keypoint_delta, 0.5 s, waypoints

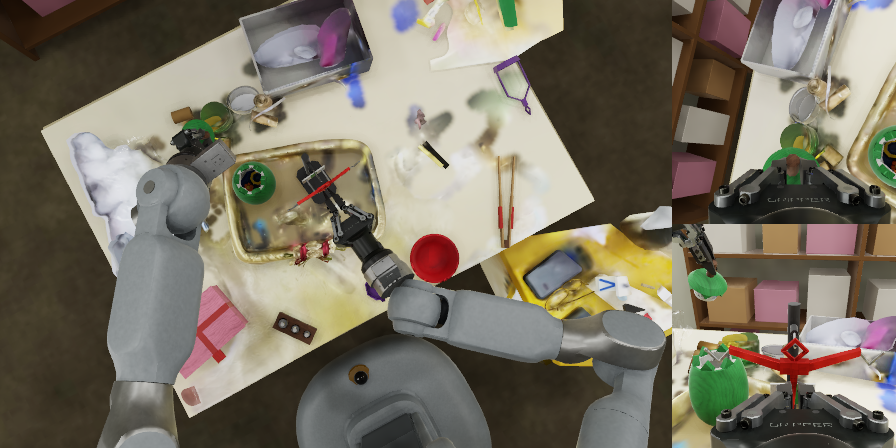R -20 1107 133, -54 33 78, 82 0 57, 6. L -244 1025 229, -6 85 52, 58 46 -68, 13. Camera 1263, 0 100 6, 100 0 0

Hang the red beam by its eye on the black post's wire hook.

R491506512508500506498499498 L500500500493494509508506491
